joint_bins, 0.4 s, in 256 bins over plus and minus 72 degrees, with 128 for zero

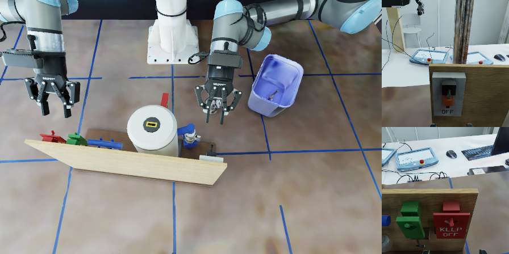R joints 37 -80 124 -82 71 72, 542 -330 276, 70 -11 -71, -16 -99 -1, 62. L joints -28 -120 -105 -118 -57 -58, 580 125 279, 85 -15 -50, -17 -99 0, 37. Camera 849 21 817, -42 6 -91, 5 100 4

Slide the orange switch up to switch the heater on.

done
